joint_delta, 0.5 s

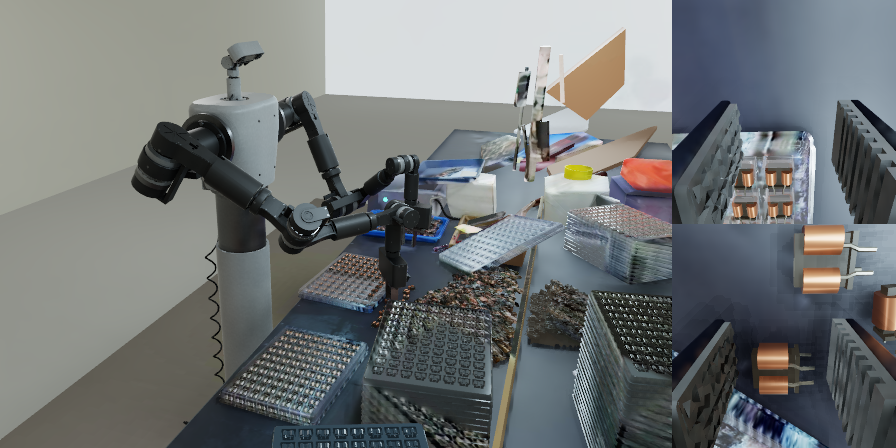R joints -33 97 31 -52 43 92 13, 532 -42 23, 1 0 -100, 57 -82 0, 33. L joints -116 -98 124 -100 -11 125 -123, 511 255 91, 0 -1 -100, 99 -12 0, 33. Camera 945 -1677 874, -32 88 -34, 94 34 0

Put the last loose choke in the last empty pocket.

R498502499507499497497481 L500500500500500500500499
